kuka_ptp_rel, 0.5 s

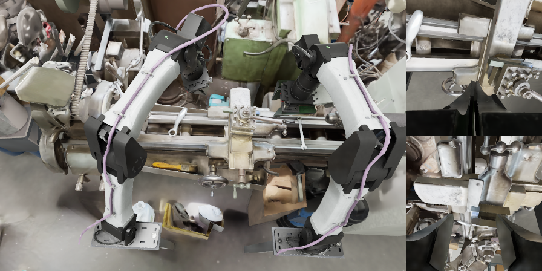R joints 9 113 109 -80 -1 97, 390 -183 167, 9 4 -99, -100 -2 -9, 58. L joints -25 118 125 -70 2 -40, 409 54 213, 39 -22 -89, 18 -93 31, 0. Camera -46 38 817, 44 2 -90, 4 -100 0

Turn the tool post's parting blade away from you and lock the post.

R: PTP_REL {A1 -0.19, A2 2.37, A3 -1.24, A4 1.66, A5 0.14, A6 -0.04}
